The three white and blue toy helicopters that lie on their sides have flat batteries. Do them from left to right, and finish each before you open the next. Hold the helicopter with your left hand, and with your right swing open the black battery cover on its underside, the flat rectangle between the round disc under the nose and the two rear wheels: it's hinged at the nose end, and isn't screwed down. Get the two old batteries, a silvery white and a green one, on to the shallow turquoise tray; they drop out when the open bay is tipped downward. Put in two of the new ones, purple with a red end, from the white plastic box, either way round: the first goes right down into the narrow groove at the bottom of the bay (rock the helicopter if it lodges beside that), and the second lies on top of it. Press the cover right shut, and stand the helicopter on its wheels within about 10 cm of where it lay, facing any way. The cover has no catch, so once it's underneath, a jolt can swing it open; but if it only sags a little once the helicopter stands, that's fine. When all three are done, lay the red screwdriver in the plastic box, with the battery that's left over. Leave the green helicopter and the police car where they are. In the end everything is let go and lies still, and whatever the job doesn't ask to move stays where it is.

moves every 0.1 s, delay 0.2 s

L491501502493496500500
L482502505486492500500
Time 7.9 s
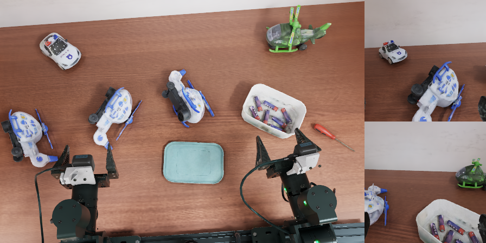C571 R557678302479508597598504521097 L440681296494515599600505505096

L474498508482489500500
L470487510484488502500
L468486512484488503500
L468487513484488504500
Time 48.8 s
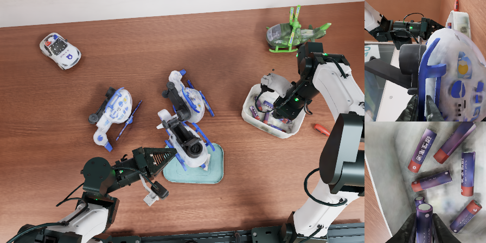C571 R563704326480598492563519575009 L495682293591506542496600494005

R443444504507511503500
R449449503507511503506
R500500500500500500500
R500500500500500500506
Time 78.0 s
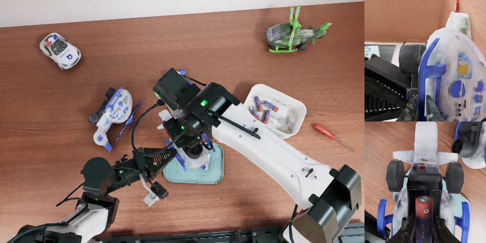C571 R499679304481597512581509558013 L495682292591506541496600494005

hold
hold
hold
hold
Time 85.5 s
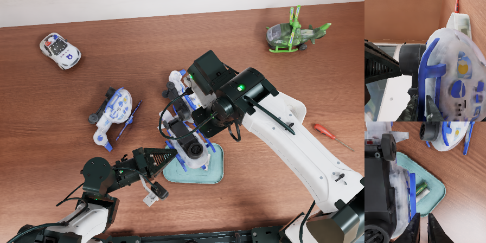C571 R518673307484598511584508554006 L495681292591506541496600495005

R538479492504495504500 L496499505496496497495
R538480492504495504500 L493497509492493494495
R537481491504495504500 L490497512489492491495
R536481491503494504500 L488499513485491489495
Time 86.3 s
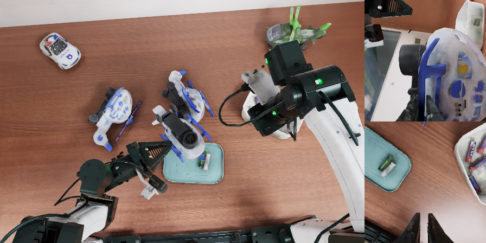C571 R548668306483598510585509552006 L491678298586500550508599486005

R533482492505493504500 L486499511483490486495
R518483493505493503500 L484498513481489483495
R503484495506493503500 L482496514481487481495
R494484496506494503500 L480495515480486479495
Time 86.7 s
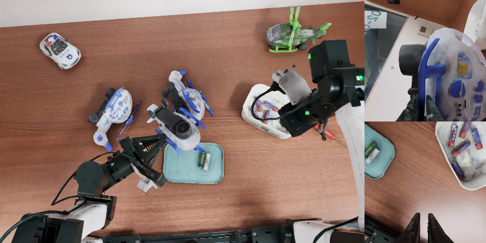C571 R561668305482598508584511553006 L488675302581496558522595476005

R494484497506496503500 L478495515480485478495
R494484497506498503500 L477493514482484477495
R495484497506498503500 L476490512483483476495
R496485497505499502500 L474489510485483476495
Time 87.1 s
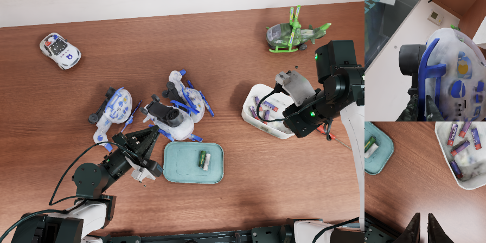C571 R561667305481598508582511556006 L483673307572492569542584466005

R497489499504499502500 L473491509485483475495
R498493501 L472495508484484475495
R499497501 L472498507484484474495
L471497505486485474495
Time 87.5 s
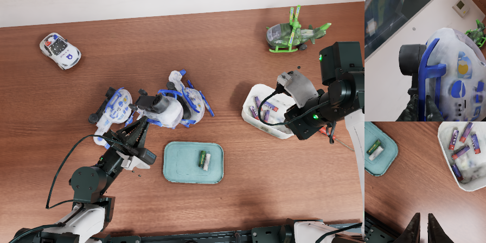C571 R560664304479597512581510558006 L476667311557487581564569466005

L469498505487485474495
L467500504488485473495
L465500503489485472495
L463502502490486472495
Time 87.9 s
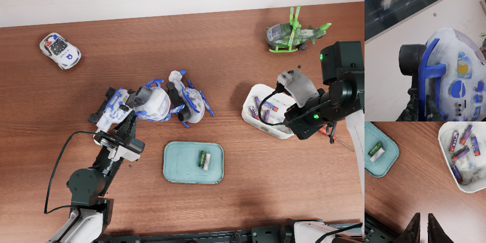C571 R560663304479597513581510558006 L467664314539485591584546471005

L463503501491487471495
L462505501492488471495
L463508500492488470495
L462509499493489470495
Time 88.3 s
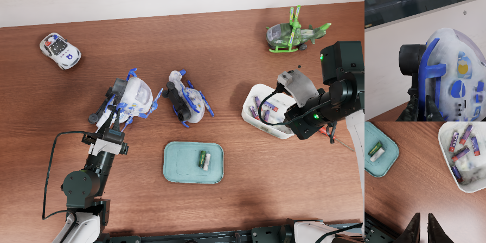C571 R560663304479597513581510558006 L457662315524483595595525480005

L462509498495490470495
L460510497496490469495
L461512496497491469495
L461515495497491469495
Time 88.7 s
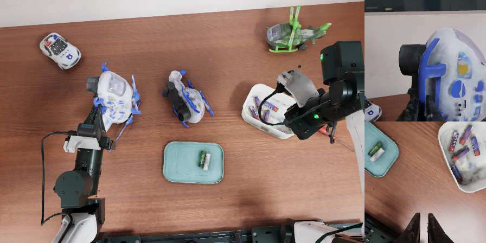C571 R560663304479597513581510558006 L443662316505482598600495494005

L461517495497491469495
L461518494498490469495
L462518493499490469495
L462519492500489470495
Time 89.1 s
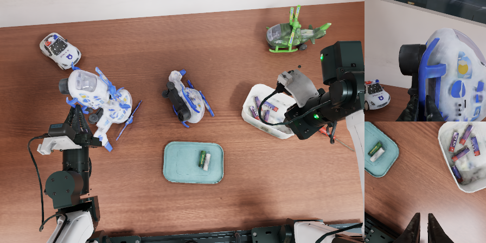C571 R560663304479597513581510558006 L432665316491485598596472504005

L461519491501489470495
L462521490502488471495
L463521489502487471495
L465522489502486472495
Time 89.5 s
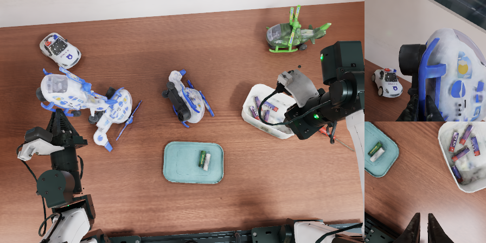C571 R560663304479597513581510558006 L419669315474490596584448517005

L465523488503486472495
L465524488503485473495
L466524488503484473495
L468522489504483474495
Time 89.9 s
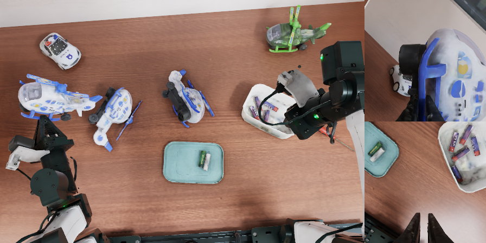C571 R560663304479597513581510558006 L408676312459498591565429528005

L468520489505482475495
L469519489506481476495
L470519488507481477495
L471520487508480477495
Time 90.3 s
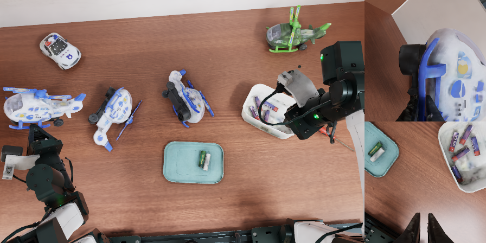C571 R560663304479597513581510558006 L399684309444510583541417538005

L472521486508479478495
L473522486508479478495
L474522485508478479495
L475521484509477480495
